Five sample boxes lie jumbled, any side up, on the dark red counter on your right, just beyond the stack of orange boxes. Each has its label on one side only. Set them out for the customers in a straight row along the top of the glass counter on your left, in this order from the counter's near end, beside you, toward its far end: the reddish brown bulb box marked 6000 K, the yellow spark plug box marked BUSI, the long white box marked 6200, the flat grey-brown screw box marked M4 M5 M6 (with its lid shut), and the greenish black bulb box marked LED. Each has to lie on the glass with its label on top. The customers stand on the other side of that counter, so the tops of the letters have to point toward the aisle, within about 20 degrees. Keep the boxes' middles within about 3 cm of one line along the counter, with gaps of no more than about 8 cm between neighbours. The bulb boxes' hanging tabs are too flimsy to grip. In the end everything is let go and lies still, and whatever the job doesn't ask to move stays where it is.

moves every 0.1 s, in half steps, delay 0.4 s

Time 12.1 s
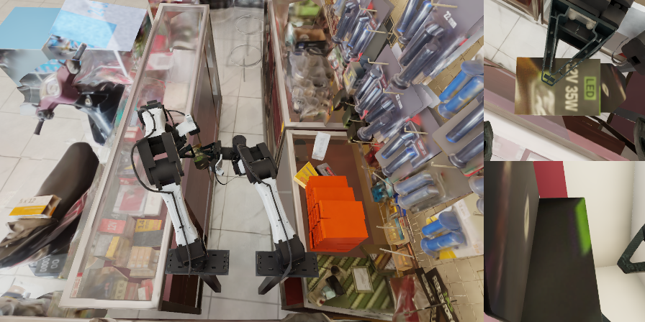C559 R457738399400501506500401513021 L449724396543589511547488413098

L542560494491504498500
L542556485489502497500
L535546483489500497500
L528538481489500497500
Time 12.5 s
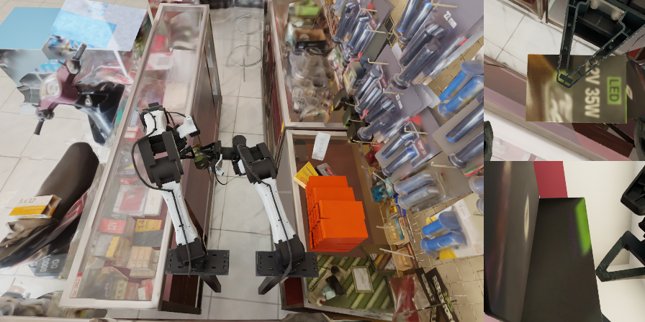C559 R457738399400501506500401513021 L448731399542590512547490412098

L526532481489500497500
L526530481489502497500
L526530481489502497500
L526530481491502496500
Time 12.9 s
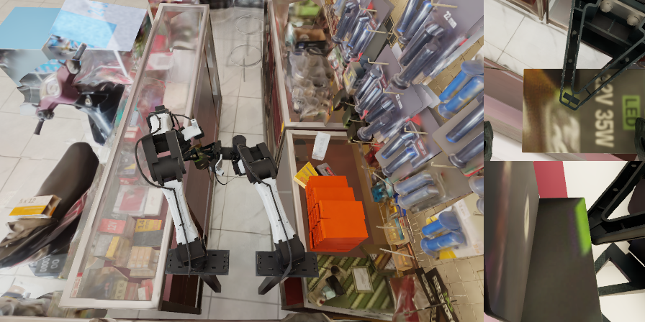C559 R457738399400501506500401513021 L451736400542590512547490412098

L526530481491502496500
L526530479489502497500
R498494500 L524526480489504497500
R496492501 L518522483491504498500
R496492501 L516522483491502498500
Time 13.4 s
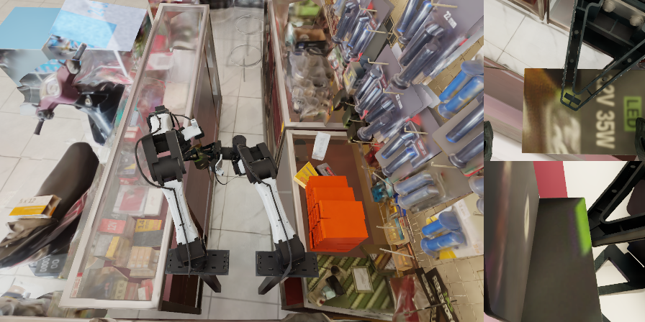C559 R457738399400501506500401513020 L451737400542590513547490412098

R497492503 L514520482491502498500
R497492503 L513520484491502498500
R497492503 L513520484491502498468
R497492503 L513520484493504498468
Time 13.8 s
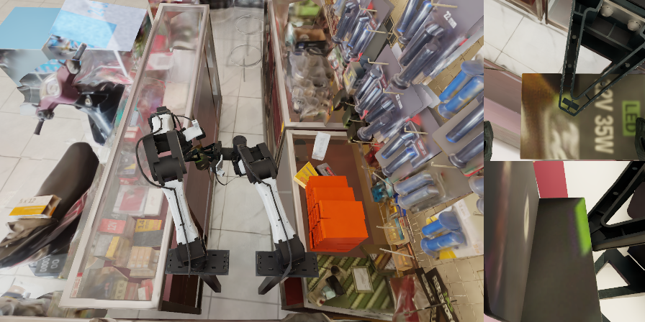C559 R457739399400501505499401513020 L452738400543590512547489412098

R498492499 L508520490496502499485
R495492497 L507520486494504500500
R496492499 L507518486494504500500
R496492499 L507518486494504500500
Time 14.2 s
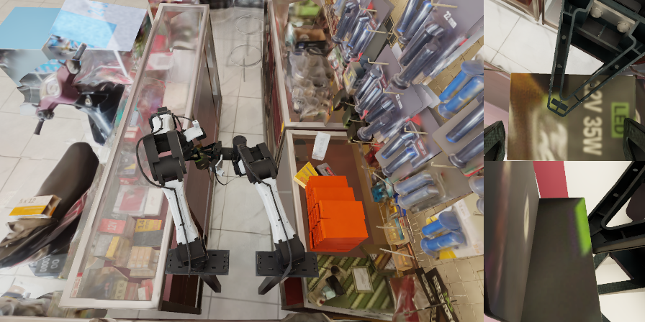C559 R457739400400502506499401513020 L453738400544589511548488413069

R496492499 L507518486494504500500
R496492499 L507518486494504500500
R498492499 L507518486494504500500
R496492499 L507518486494504500500
R498492499 L507518486494504500500
R498492499 L507518486494504500500
R498492500 L507518486494504500500
R498492500 L507518486494504500500
R498494500 L507518486494504500500
R498494500 L507518486494504500500
R498494500 L507518486494504500500
R498494500 L505518486494504500500
R498494500 L507520486494504500500
R498494500 L499498486496504501508
R498494500 L489478482496504501508
R499494502 L485474483496504501528
R505494511 L479468489500504502524
R513496519504508499490 L479472497503504503511
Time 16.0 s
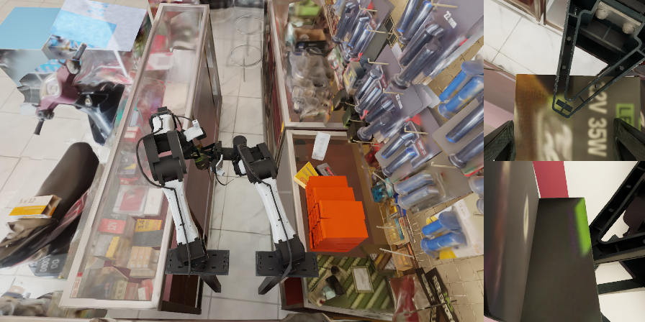C559 R457739399400502506499401514020 L453738400544589511548488413069

R517508516502508500490 L483474504505504503500
R516540500495504497490 L482474511509502504500
R516552498493504496490 L484476510509500502500
R516552498493502496490 L484478510507500502500
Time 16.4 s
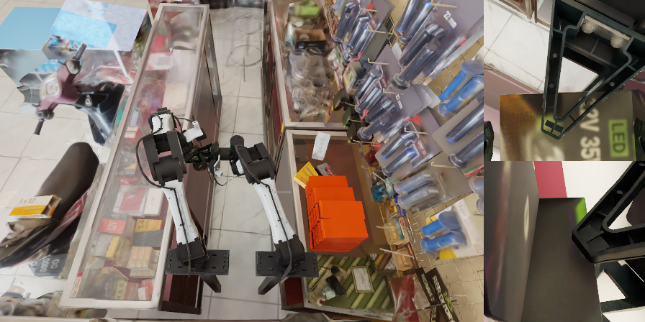C559 R454733399400499503501401511021 L454737396545589505546482413098

R516550496493502496490 L485478508507500502500
R511546495493502496490 L486478510507500502500
R504532493493500498490 L488478509507500502500
R498516490 L490480509507500502500
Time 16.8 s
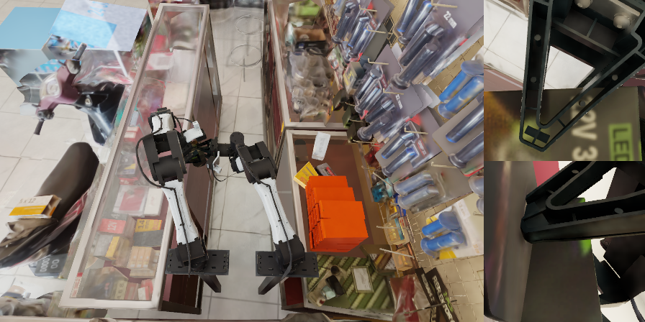C559 R454731399400499503502400509021 L454737396545589506545483413098

R496506491 L494484508
R496502491 L497486505
R496502491 L498486507
R496502493 L497486505
